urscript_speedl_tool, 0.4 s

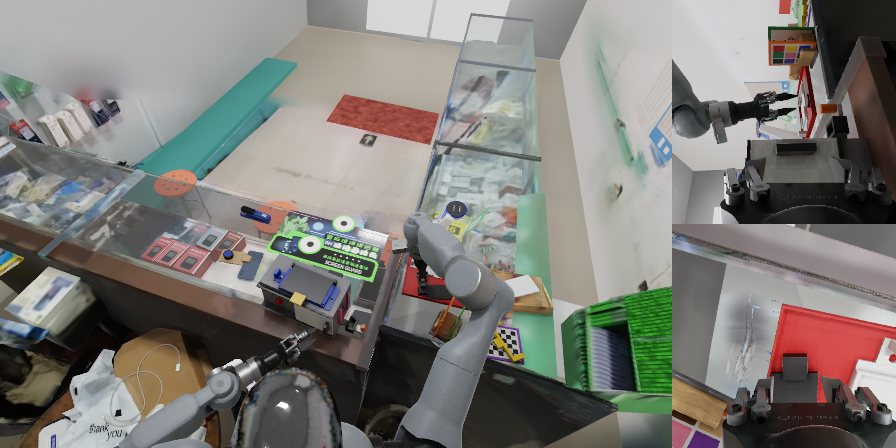R 319 1096 707, 22 98 -1, 6 0 100, 49. L -62 1048 485, 82 8 57, -7 100 -5, 67. Camera 1154, 0 74 67, 100 -1 0

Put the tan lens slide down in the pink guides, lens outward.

speedl(in_tool([0.000, 0.002, 0.000, -0.01, 0.01, 0.00]), a=5) # right
rq_move(130) # right
speedl(in_tool([-0.007, 0.006, -0.007, -0.03, -0.01, 0.00]), a=5) # left
rq_move(85) # left
